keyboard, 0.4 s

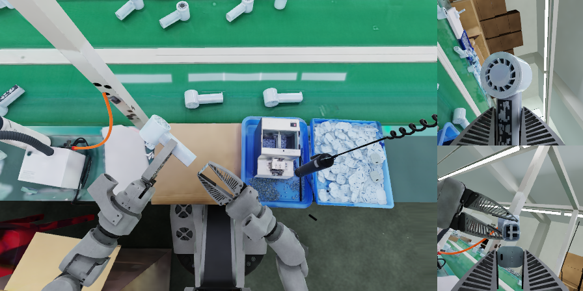R -39 574 98, -72 -32 62, 70 -41 59, 36. L -128 517 154, 57 -7 82, 17 -96 -20, 35. Camera 792, -1 96 29, 100 1 0

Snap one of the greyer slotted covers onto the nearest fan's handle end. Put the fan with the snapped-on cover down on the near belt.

R> a9 r24 s6 e2 j1 x17 L> f1 x17
